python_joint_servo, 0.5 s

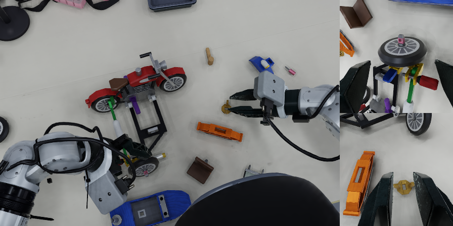R joints -14 -60 21 2 38 6 45, 281 -144 49, 41 77 -49, 89 -46 2, 22. L joints -47 61 -44 2 16 -59 -59, 217 86 61, -9 -53 -84, -11 85 -52, 74. Camera 76 54 684, 33 -10 -94, -28 -96 0
right.servo_j([-0.247, -1.052, 0.374, 0.033, 0.657, 0.099, 0.793])
right.gripper.move(0.022)
left.servo_j([-0.815, 1.069, -0.759, 0.029, 0.272, -1.027, -1.028])
left.gripper.move(0.074)

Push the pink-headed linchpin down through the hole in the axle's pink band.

right.servo_j([-0.138, -1.092, 0.252, 0.269, 0.716, -0.049, 0.877])
right.gripper.move(0.023)
left.servo_j([-0.814, 1.069, -0.759, 0.029, 0.272, -1.027, -1.028])
